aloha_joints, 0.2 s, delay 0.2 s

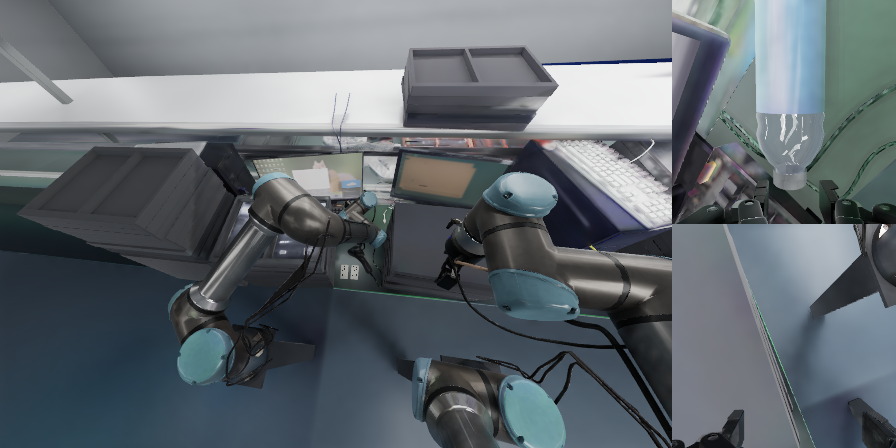R joints 87 -120 127 -97 -90 -70, 280 -230 482, 0 0 -100, -93 38 0, 88. L joints 50 -26 80 -145 -62 -170, 715 84 69, 31 34 -89, -69 -56 -46, 42. Camera 62 -12 1033, 51 14 -85, 13 -99 -9
[0.867, -0.459, 1.399, -2.531, -1.086, -2.967, 0.47, 1.525, -2.097, 2.224, -1.696, -1.570, -1.227, 1.00]

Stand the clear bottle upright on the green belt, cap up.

[0.870, -0.390, 1.372, -2.595, -1.029, -2.959, 0.47, 1.525, -2.097, 2.223, -1.696, -1.570, -1.227, 1.00]
